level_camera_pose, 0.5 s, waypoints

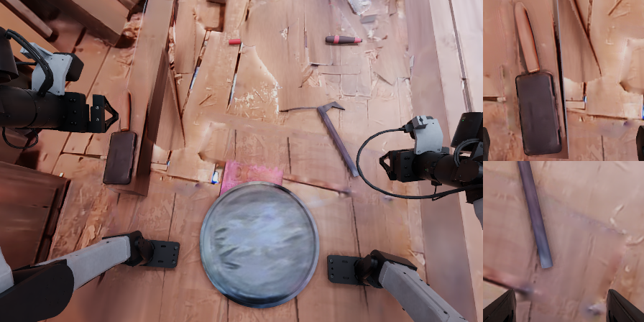R 361 542 191, -5 89 46, 99 0 11, 61. L -328 402 249, 4 89 46, 100 0 -9, 98. Camera 714, -3 94 33, 100 3 0
R590635298495589546599500511061 L418601312504589546600500491098

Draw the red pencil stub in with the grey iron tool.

R586651297487588546597501526051
